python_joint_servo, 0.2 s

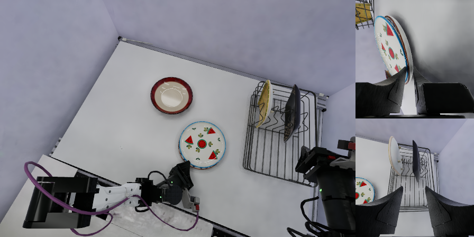R joints -6 60 66 -27 -6 -15, 340 -330 319, 94 1 -34, 8 -97 21, 48. L joints -72 105 35 34 -25 61, 220 -37 21, 64 -57 -52, -53 18 -83, 15. Camera 159 -21 748, 32 12 -94, 33 -94 -1
right.servo_j([-0.096, 1.047, 1.157, -0.463, -0.102, -0.254])
right.gripper.move(0.048)
left.servo_j([-1.261, 1.837, 0.617, 0.600, -0.437, 1.064])
left.gripper.move(0.015)

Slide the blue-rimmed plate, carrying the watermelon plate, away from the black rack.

right.servo_j([-0.247, 0.969, 1.126, -0.521, -0.332, -0.245])
left.servo_j([-1.328, 1.745, 0.538, 0.591, -0.509, 1.001])
left.gripper.move(0.000)
